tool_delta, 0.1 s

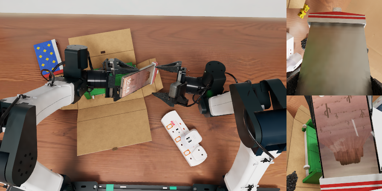R 48 618 314, -97 9 22, 7 -77 64, 99. L -37 582 299, 97 23 10, 15 -85 50, 78. Camera 750, -1 92 39, 100 1 0

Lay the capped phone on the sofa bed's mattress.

R488492501498497505501 L521477500500507477459
